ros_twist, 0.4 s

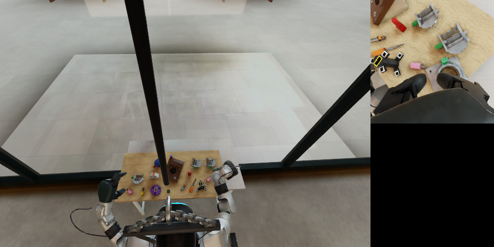R 342 -246 146, 21 50 -84, 71 -67 -22, 17, tips -26 67 124, -25 90 121, -58 39 53. L 267 256 239, 64 -56 -52, 53 -16 83, 82, tips 19 28 126, 21 121 127, 46 35 50. Camera -75 -17 1056, 66 -4 -75, -5 -100 1

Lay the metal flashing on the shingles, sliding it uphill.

right_twist: {linear: {x: -0.060, y: 0.059, z: -0.039}, angular: {x: 0.21, y: -0.08, z: 1.01}}
right_gripper: {position: 0.035}
right_thumb: {thumb_x: -0.002, thumb_y: -0.011, thumb_z: 0.002}
right_index: {index_x: -0.003, index_y: 0.010, index_z: 0.003}
right_middle: {middle_x: 0.000, middle_y: 0.000, middle_z: 0.000}
left_twist: {linear: {x: 0.000, y: -0.001, z: -0.029}, angular: {x: -0.01, y: 0.04, z: 0.03}}
left_gripper: {position: 0.087}
left_thumb: {thumb_x: 0.000, thumb_y: 0.000, thumb_z: 0.000}
left_index: {index_x: 0.000, index_y: 0.000, index_z: 0.000}
left_middle: {middle_x: 0.000, middle_y: 0.000, middle_z: 0.000}
